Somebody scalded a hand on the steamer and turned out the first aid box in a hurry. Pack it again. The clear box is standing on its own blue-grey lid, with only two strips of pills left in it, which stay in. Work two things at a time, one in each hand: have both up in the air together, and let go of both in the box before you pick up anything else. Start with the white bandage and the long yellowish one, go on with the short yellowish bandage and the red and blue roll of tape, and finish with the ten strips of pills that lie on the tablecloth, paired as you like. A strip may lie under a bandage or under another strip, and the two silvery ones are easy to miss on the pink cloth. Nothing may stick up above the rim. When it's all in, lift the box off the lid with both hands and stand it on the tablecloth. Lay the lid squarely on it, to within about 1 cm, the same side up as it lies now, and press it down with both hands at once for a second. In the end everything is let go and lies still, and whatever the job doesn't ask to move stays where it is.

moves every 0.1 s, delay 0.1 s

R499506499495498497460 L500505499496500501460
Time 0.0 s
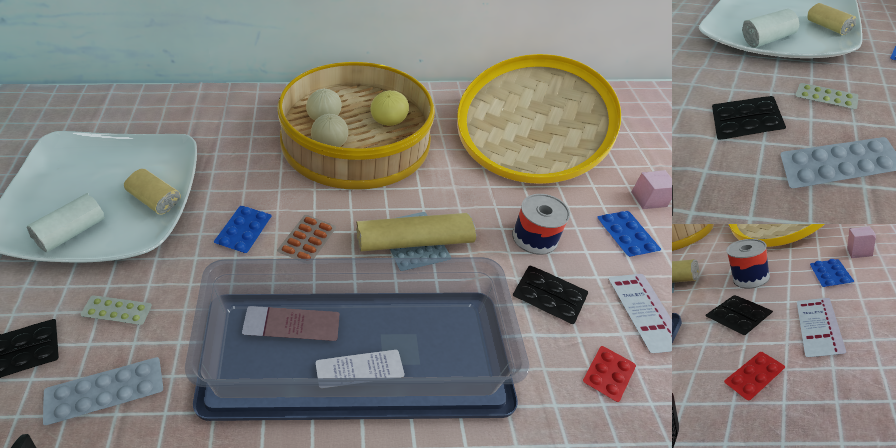C546 R580601293494536593600503506099 L428602292495537593600495507100

R498512498490497494460 L500510498492501502460
R495515497481492488475 L499514496482502505474
R493513497475488482494 L499515495476503506493
R488502503472482479500 L499506499471506508500
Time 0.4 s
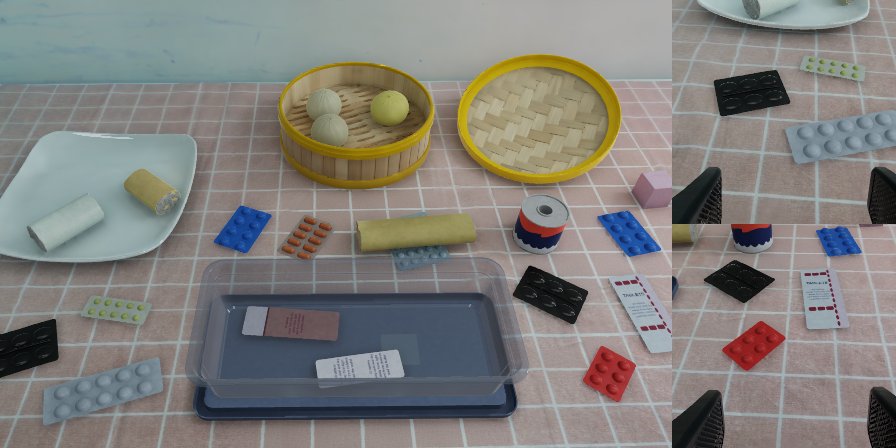C546 R579606292492549587599496511059 L428606291495549587600499506060

R485494509472478478500 L500498504468509509500
R480484523474473479500 L500486520468513508500
R475480534476470481500 L499479533468516507500
R467479550479467484500 L497476552472519504500
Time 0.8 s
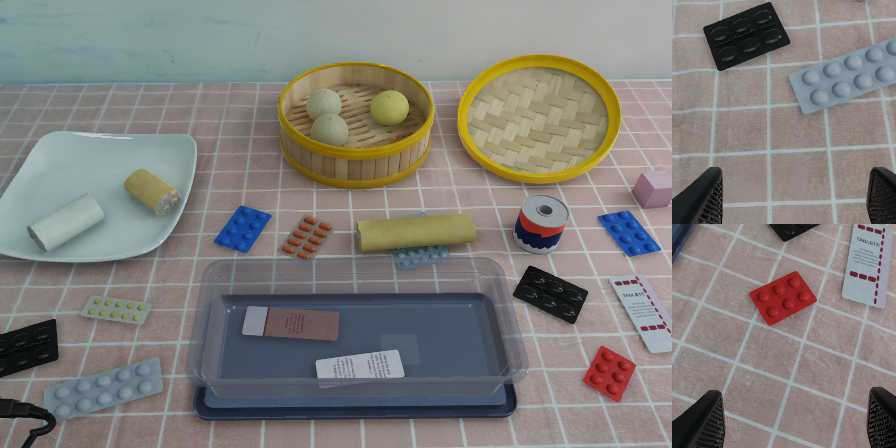C546 R573603296488576564590481540059 L427605294496577564599510494059

R463480560481465485500 L497477565475520501500
R458487568485464488500 L493485572480520500500
R455494571487464491500 L491491574484519498500
R453504572490465494500 L489500574488519497500
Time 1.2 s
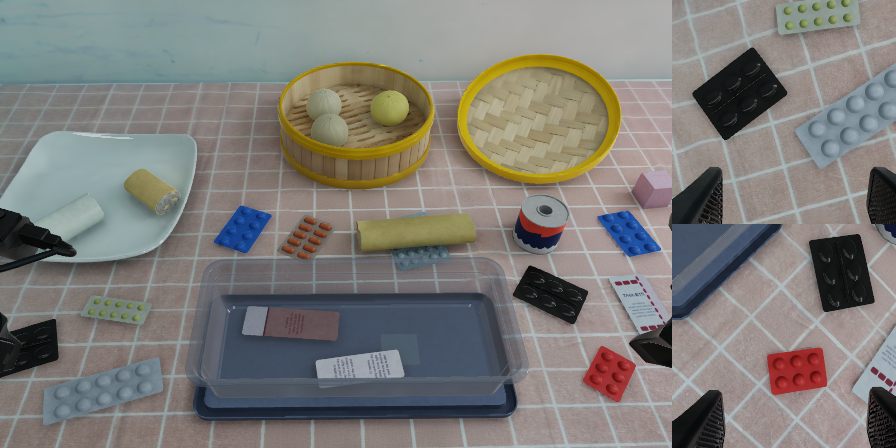C546 R562597317481589540564480574059 L425598316505591540595509469059

R451509571493466496500 L488504574491518497500
R450517569496466497500 L486511573494518496500
R449522566497466499500 L484516572496518496500
R448530562499465500500 L483522568498518496500
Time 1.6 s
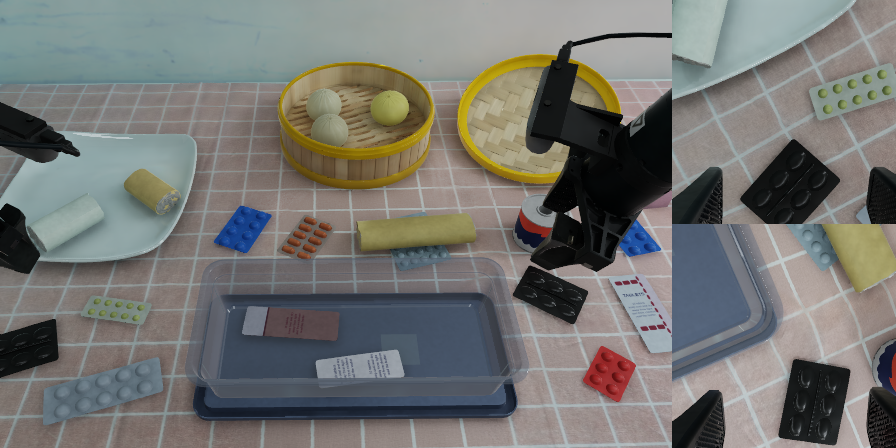C546 R546600342473593525531484594059 L421601342514595529587502450059

R448535558500465501500 L483526565499518496500
R457533543501471502500 L486523550500515496500
R466528529501477502500 L490519536500512496500
R481516513500486501500 L496510518500507497500
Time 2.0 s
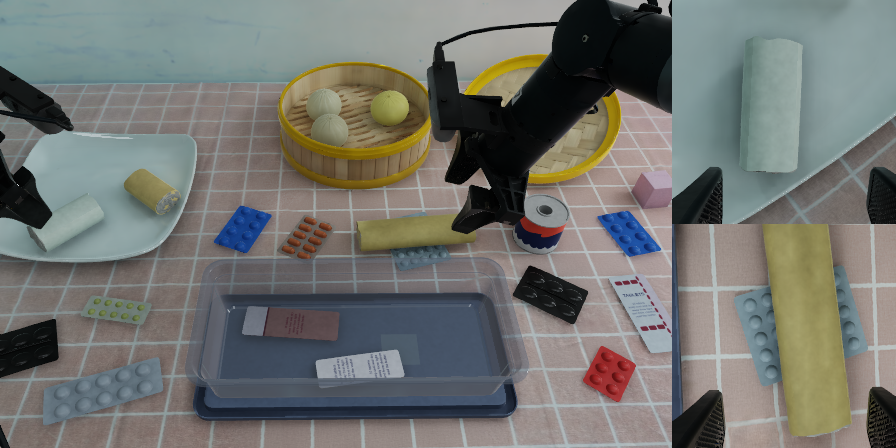C546 R531612362465592514496483599059 L414609363522594525576500435059

R491506504500493501500 L500504507500503498500
R496501499499497500500 L502500501
R498499499 L502499501
R498500499 L502499501
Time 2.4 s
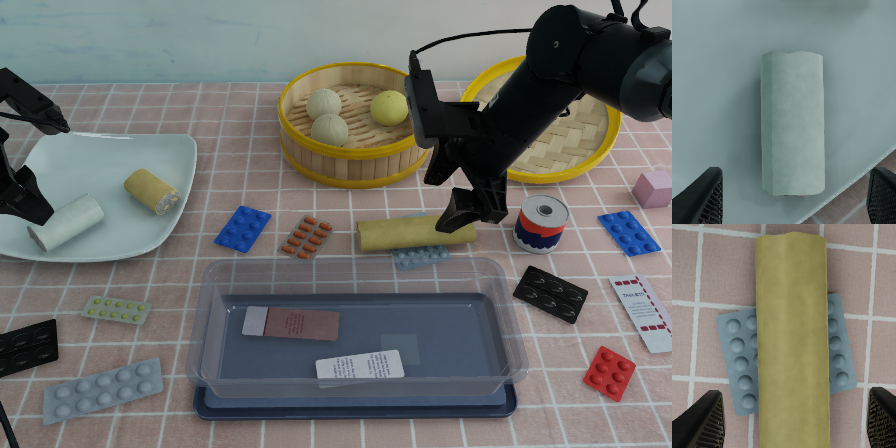C546 R528614365463592513489482598059 L414611366524594524574499432059

R499501498 L502499500
R499502498 L502500500
R499501499
hold
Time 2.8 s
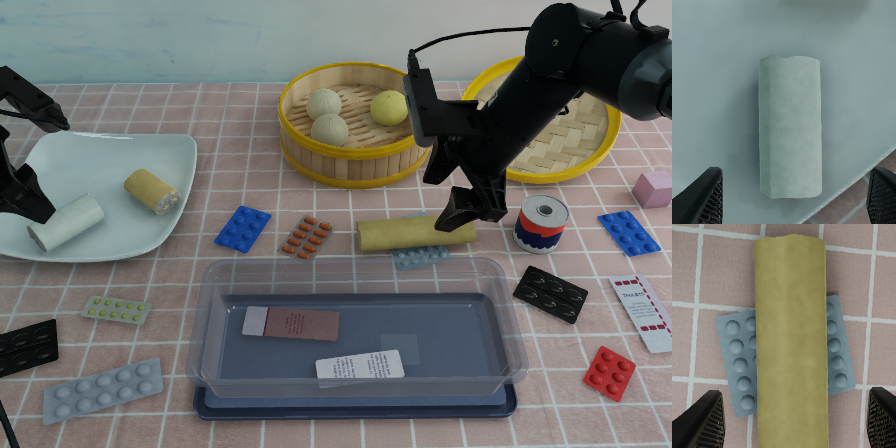C546 R527614364463592512488483598059 L414611366525594524573498432059

hold
hold
hold
R496510503499500500500 L503511505500499500500
R491521506497500500500 L507522509500497499500
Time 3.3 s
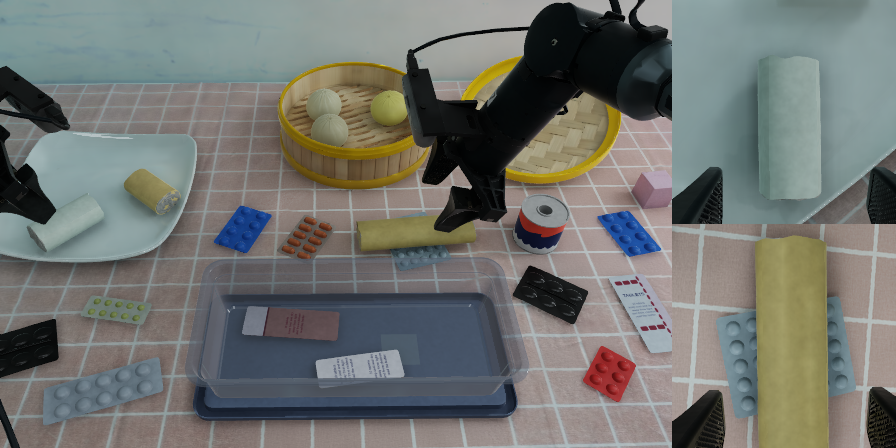C546 R527614365463592512488483598059 L414611366525594524573498432059

R487531506497500500500 L510533513
R486536505497501499500 L512540514
R488530504 L512536511
R490522505 L509529508
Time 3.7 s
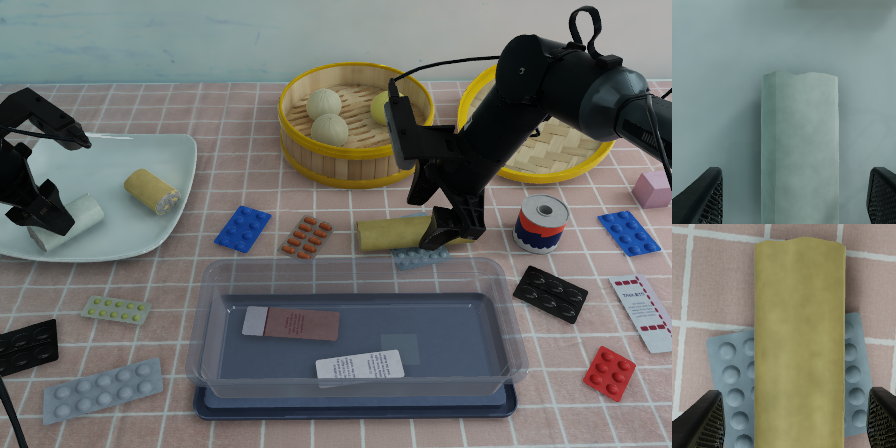C546 R523625365464593507486488598059 L416621369525594524575497433059

R495510506501502501460 L506517505500499500460
R499503506502502501460 L504508502500499500460
R500499505502502501460 L503504500500500500460
R500499504502502500460 L503503500500500500466
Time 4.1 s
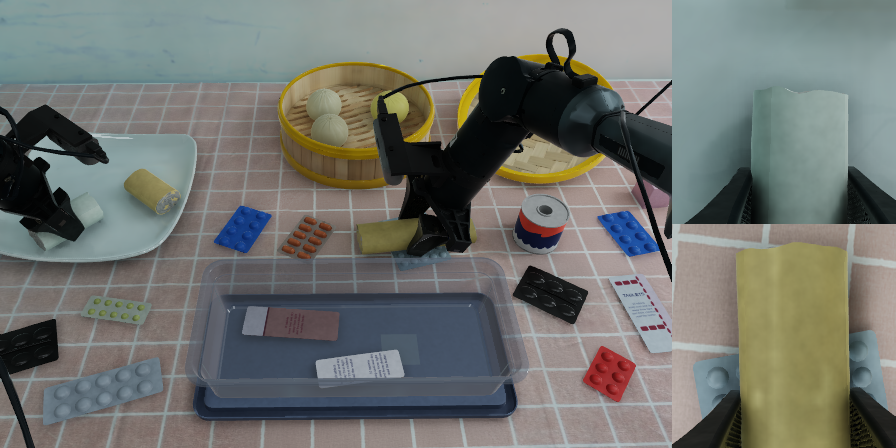C546 R521629365464593506486488598041 L417626371525594524575497434035

R501499503501502500460 L503503500500500501467
R501499502501501500460 L503503500500500501467
R501491502 L502495499
R501483501 L502486498
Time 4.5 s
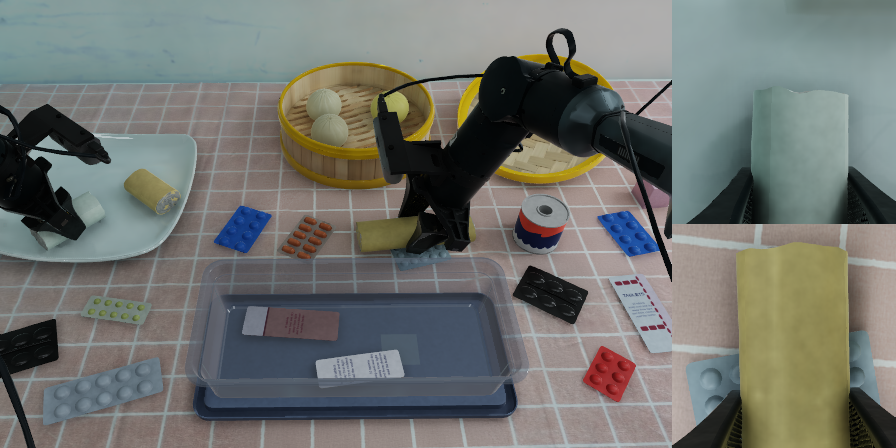C546 R521629366463593507487487598040 L418626371525594525575497434034

R501469501503501502490 L501471497
R502456500506500503490 L500457498
R502463500505500502490 L499462500
R501477499 L499474501
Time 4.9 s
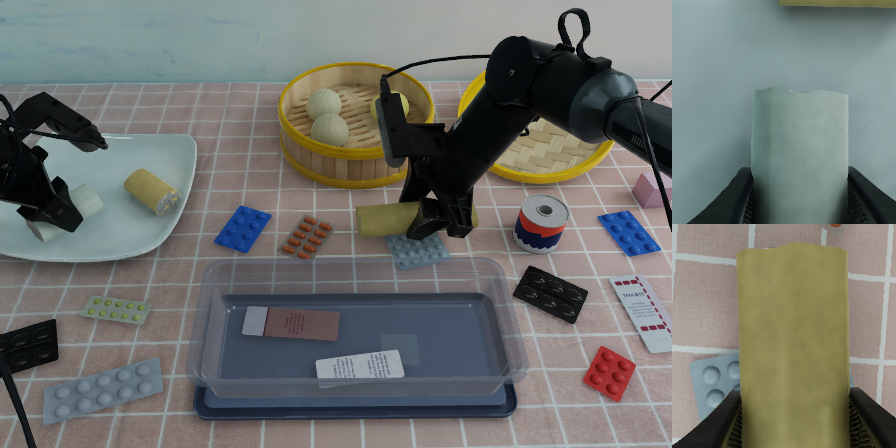C546 R521621367462592511488483598040 L418620371526594523575496434034

R501491498 L499486500
R501495498 L498491500
R501495498 L498491501
R500495498 L498491501
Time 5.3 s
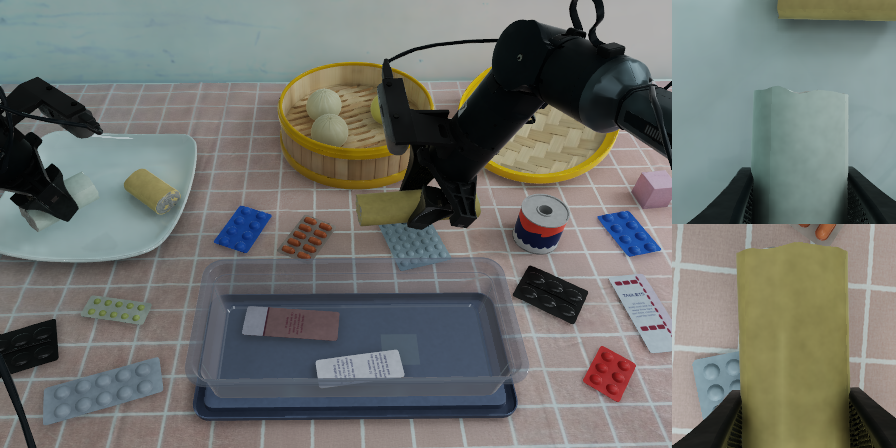C546 R521618367461591512487482598040 L418617371526594524575496434034

R500495499 L498492501
R500496500 L499494501
R500496500 L500496500
R500497501
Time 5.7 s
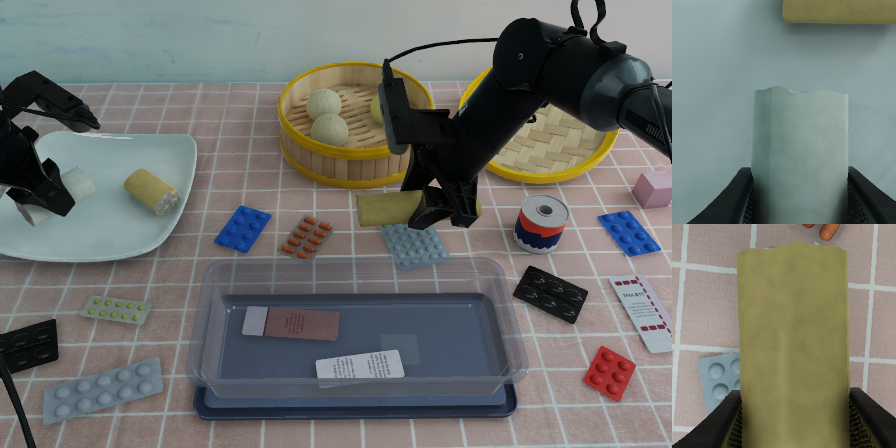C546 R521618366462592511487483598040 L418615371525594524575497434034

R500498501
hold
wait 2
R490490490 L502501499
R479481479500501500490 L503500498
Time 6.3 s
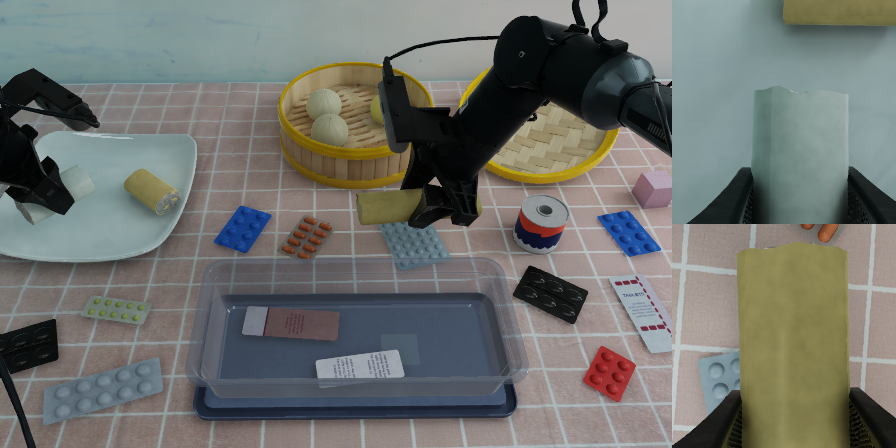C546 R521617366461591512488482598040 L418615371525594525575498434034

R465476464499503499490 L505500497
R453477452498504499490 L507501495
R446487445497505498490 L508502493499501499490
R443494443497506498490 L509501493
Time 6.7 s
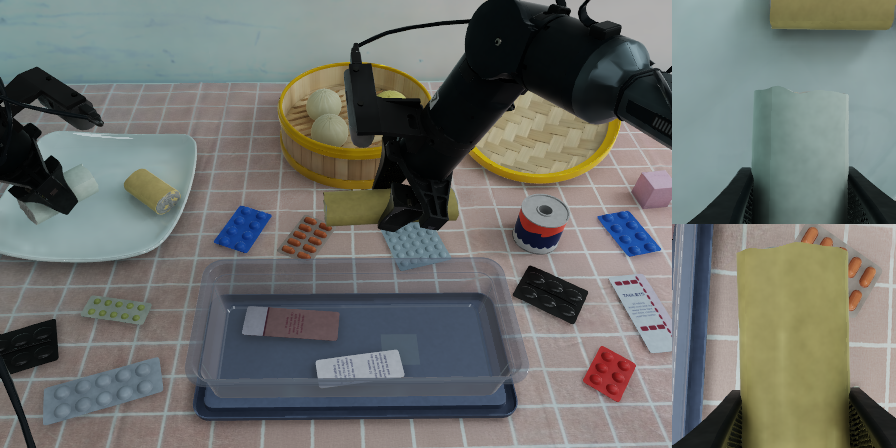C546 R509608355461591512491483598040 L420614370525594524575497433034

R446504446498506498490 L510501493500502500490
R450510449498505498490 L512500494
R464524464499504498490 L514500493501503500490
R477536478 L516499492501503500490
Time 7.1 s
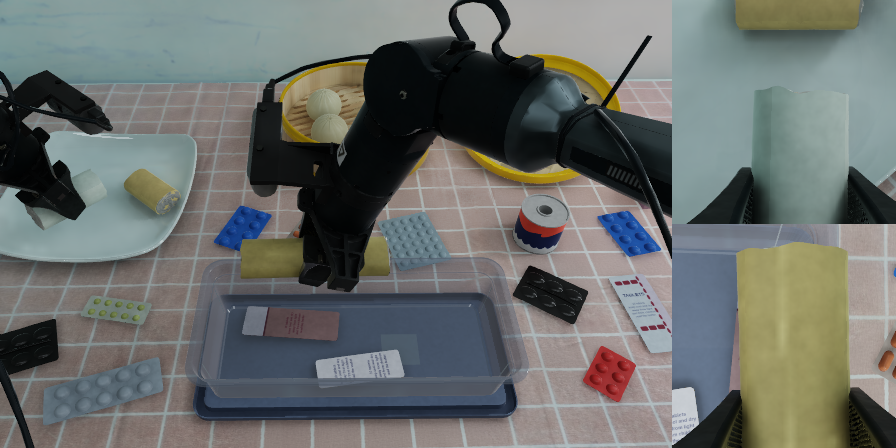C546 R490607336463592510496487599040 L423613367526594523573496432034

R490545492 L517499491500504500490
R498551501 L518499491500504500490
R501546503 L519498490501505500490
R502537502 L520498489501505500490
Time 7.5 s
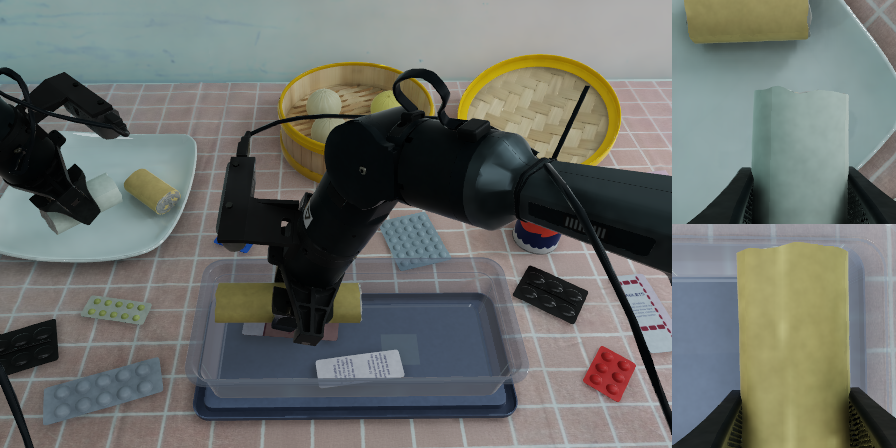C546 R485618331464592512498487599040 L429612364526594521571496429034

R502524501501499499514 L521498488501506500490
R501515501501498499505 L522498488501507499490
R501502500 L523498487501508499490
R501493499 L525498487501509499490
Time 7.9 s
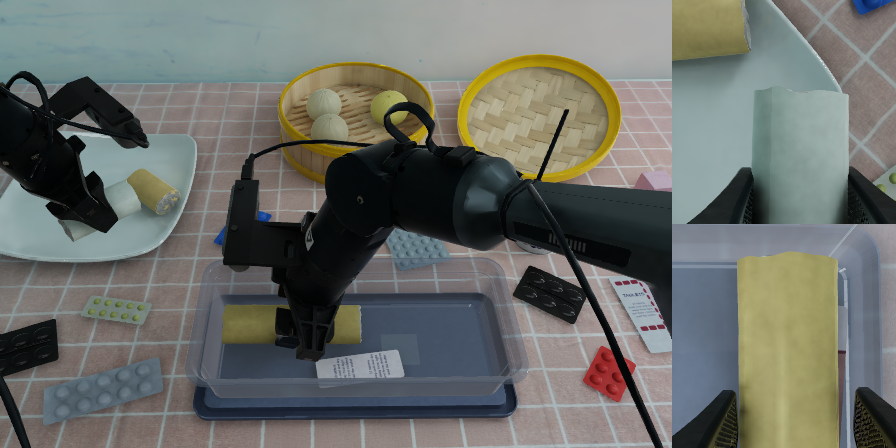C546 R486623332464592512498486599046 L436610359528594520566496425034

R502475499 L527498486500510499490
R503458499 L529498485500510500490
R518458506500502499500 L533498482500512499490
R533467513500504498500 L535498479500513499490
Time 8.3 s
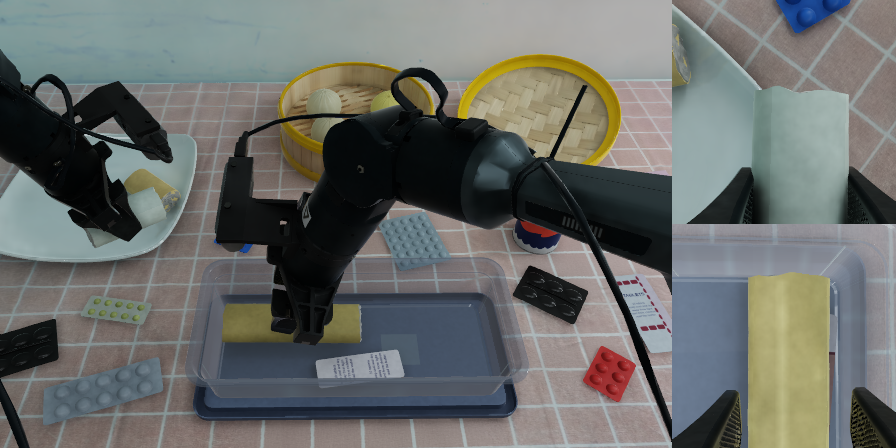C546 R485614331463592511497487599045 L445608355530594517557497418034

R556486524498512497531 L542499474500517499490
R570498531497518496531 L548499470500519499490
R579506533495524496517 L559499464500523499490
R581510533494528496500 L566499460500526499490
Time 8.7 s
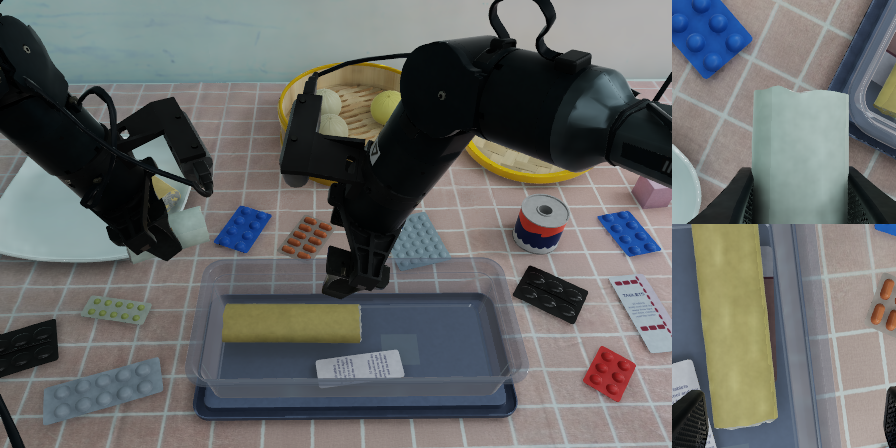C546 R502605339466593515512488599074 L459607346532594511541497409034

R572511529494527496500 L571501457499526499490
R564510525494525497500 L572502456499525499490
R558511521494522497500 L568505457499520499490
R556511519494522498500 L564507459499516499490
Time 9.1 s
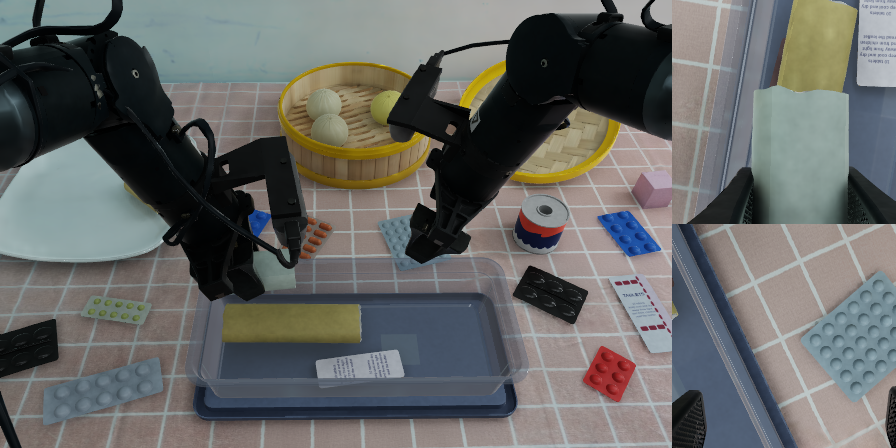C546 R524606350472594519541493591075 L483606332535594501512497401034

R556513519494521498500 L548519469499510499490
R556514520494520498500 L534529480500504499490
R556516520495518498500 L517540491
R556517521495517498500 L508547498
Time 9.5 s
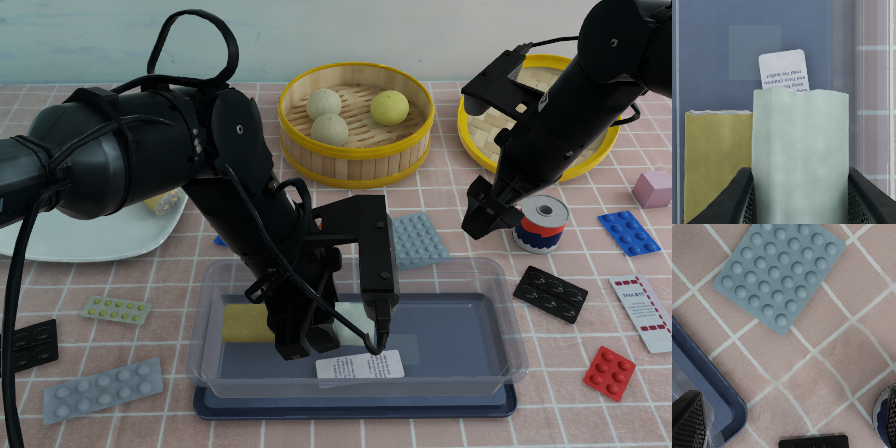C546 R541607356477595521562498578075 L499610321535594497498497400034

R550517519496513498500 L503541500
R545517517496510498500 L501532500
R534515512496506498500 L501519500499500500514
R527514509497504499500 L501512500499500500505
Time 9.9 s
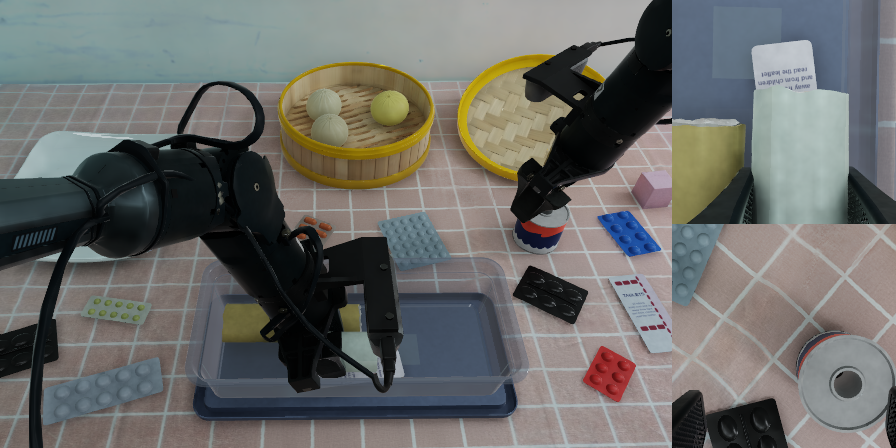C546 R556609363480596522574499567075 L500621321535594497500497400034

R516512504497501499500 L500508499
R509511501 L500508499
R504510499 L500508499
R502510499 L500508499
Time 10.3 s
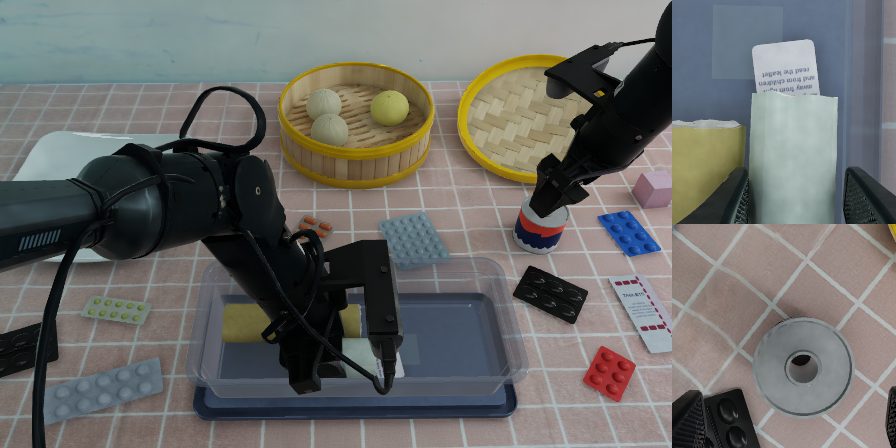C546 R561610365481596522576500565075 L500621321535594497500497400039

R502510499 L500507499
R502510499 L499505499
R502508499 L499503499
R502505500
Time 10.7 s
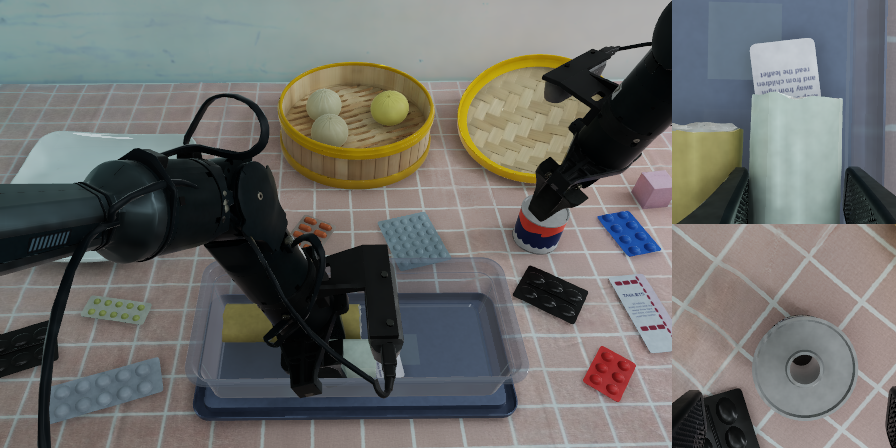C546 R561612365481596521575500566075 L500623321535594497500496400039

R502503500
hold
hold
hold
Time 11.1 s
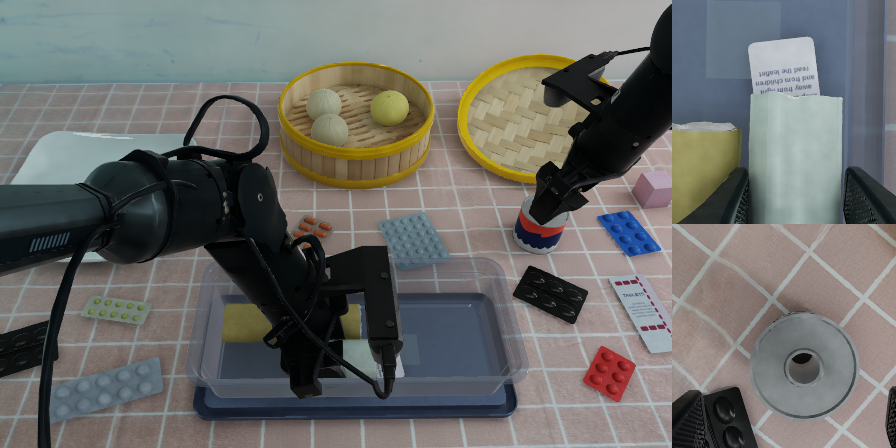C546 R562613365482596520575501566075 L500623321535594497500496400039

hold
L500491500
L500482499
L498465502
L496450505
L484453520502490499522
L471463532501480499522
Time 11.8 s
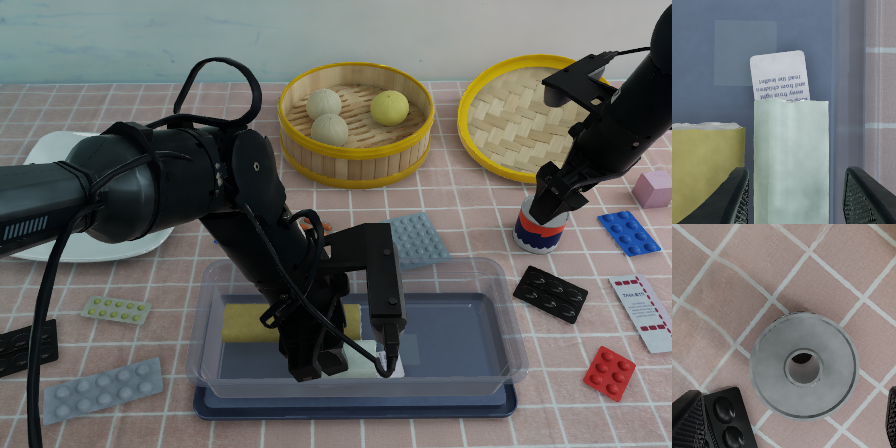C546 R562613365482596520575501566075 L500615322536593496500495400044

L461478543501464498511
L457487548501454497500
L459490547503447496500
L462492545504445495500
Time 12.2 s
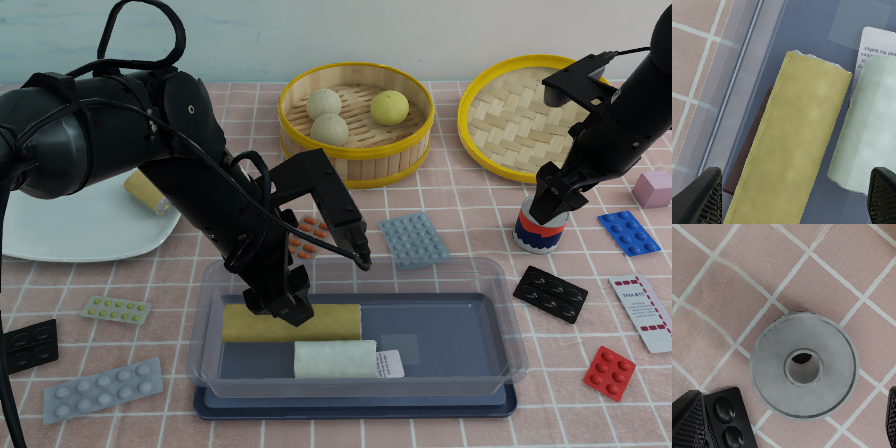C546 R562613365482596520575501566075 L488609335536593509539494408060

L464494541504444495500
L465494539505445496500
L465494539506444497500
L465495539506444497500
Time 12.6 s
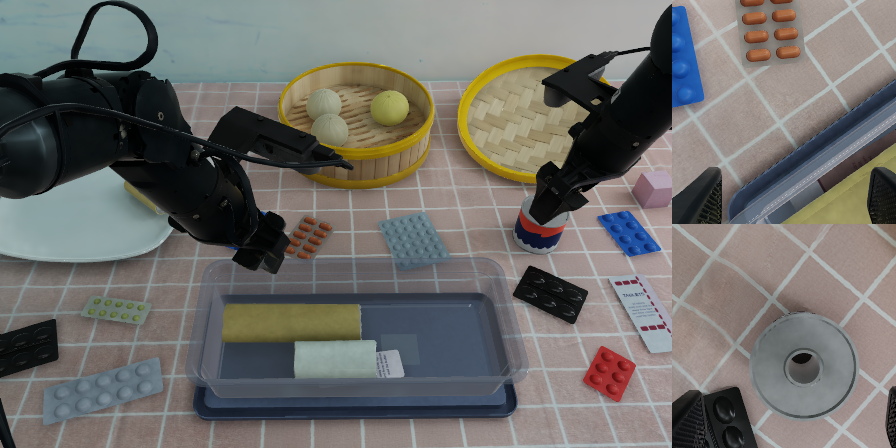C546 R562613365482596520575501566075 L476609347526591532585494448060

L465497540507444498500
L466496541508444498500
L465496542508444499500
L463497541507444500500
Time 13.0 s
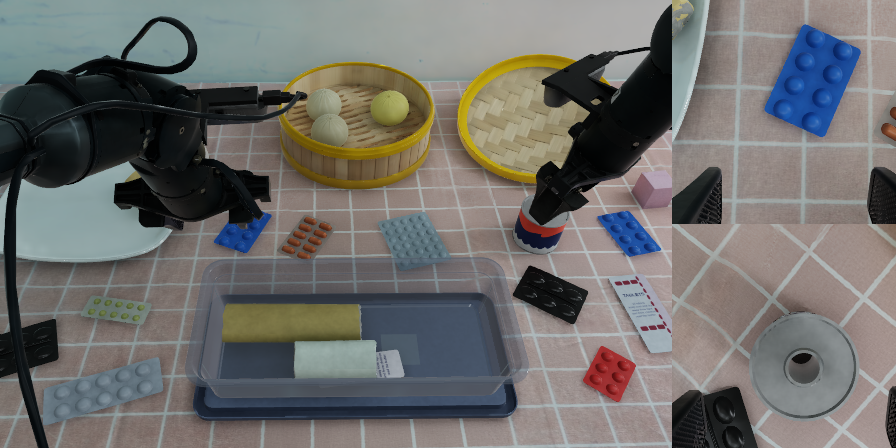C546 R562613365482596520575501566075 L463611359500589545599495509060

L458499544507445501500
L453500546507446502500
L457499540506458503500
L461498532504469503500
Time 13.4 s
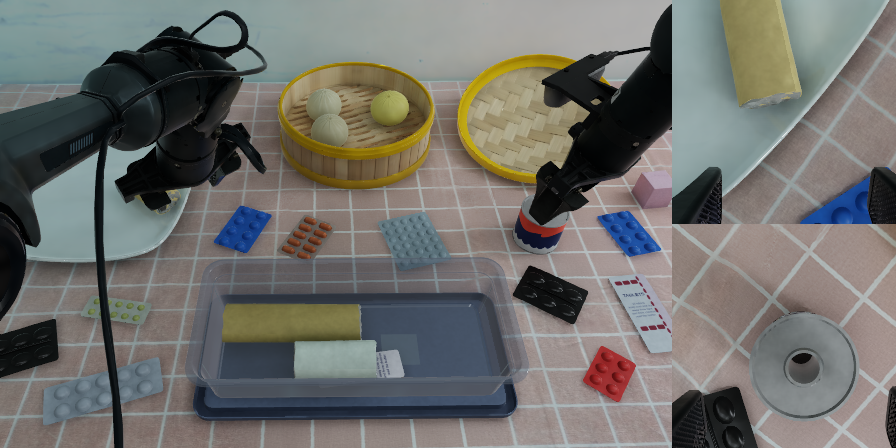C546 R562613365482596520575501566075 L452614373473587541577494563060

L475495518503483502500
L486492509502492502500
L493491503502497501500
L496491503502498501500
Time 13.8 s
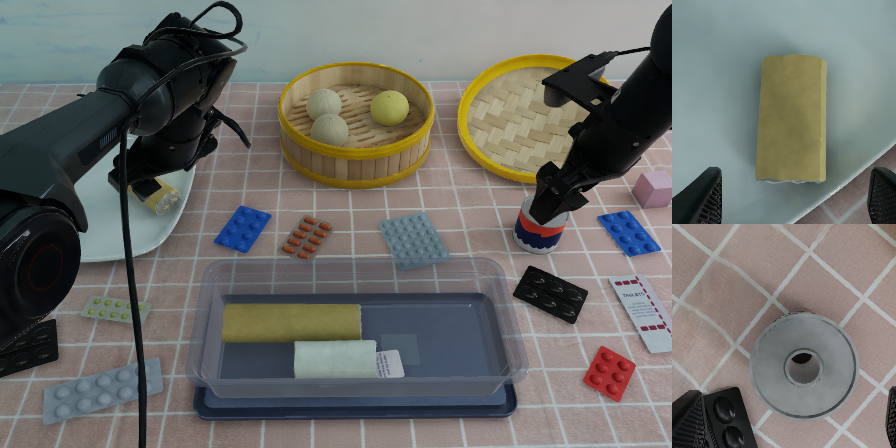C546 R562613365482596520575501566075 L445615379464586536564495577060

L497491503503499501500
L497491502502499501500
L497493502
L498493502
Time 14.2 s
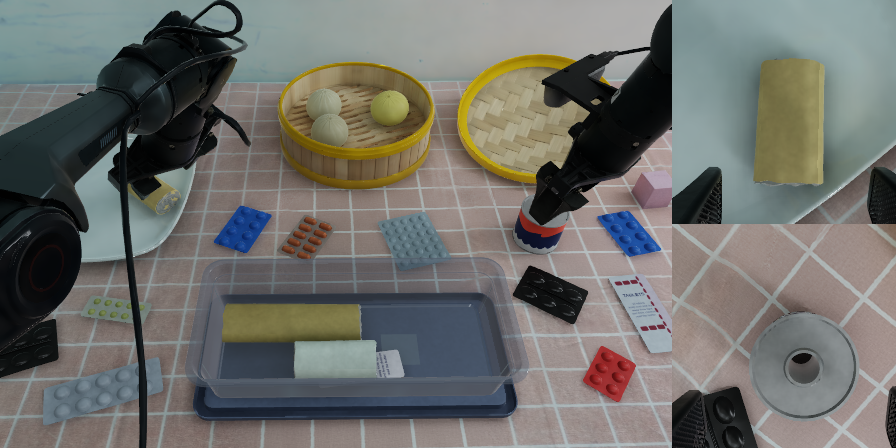C546 R562613365482596520575501566075 L445615379464586536564495577060

L498495501
L499497500
L499498500
hold
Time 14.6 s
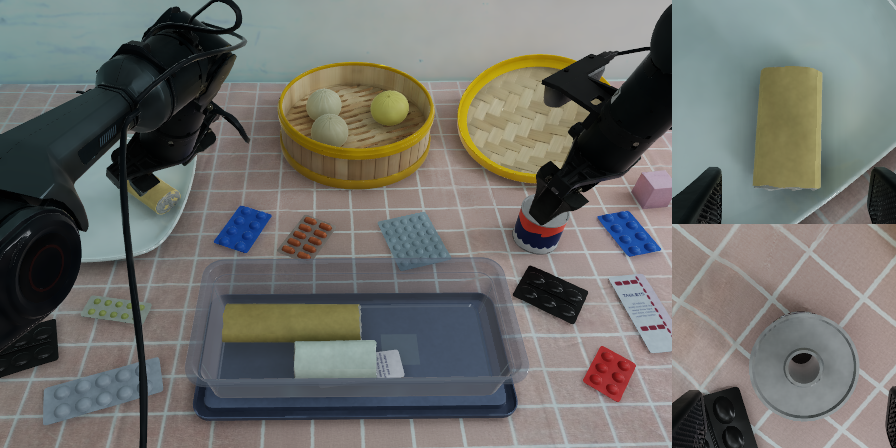C546 R562613365482596520575501566075 L444614380463585537563494577060

hold
R499509504 L494507507500501501500
R499517507 L489515515500503501500
R497526510 L485527518498504501500
R496530510 L483538518496504501500
R495525508 L488537515496503501500
